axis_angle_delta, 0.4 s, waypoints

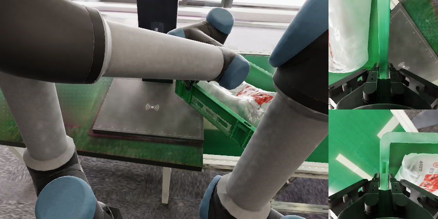R 561 -344 179, 12 12 -99, -75 67 -1, 15. L 497 6 178, 16 18 -97, -74 67 0, 16. Camera -126 18 702, 67 10 -73, 16 -99 2

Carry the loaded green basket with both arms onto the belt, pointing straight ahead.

right position: 1.3 -8.4 -0.7; rotation: 0.01 0.01 -1.00 25.0; gripper: 0.0
left position: 16.8 -9.0 -0.7; rotation: 0.00 0.00 -1.00 25.3; gripper: 0.0
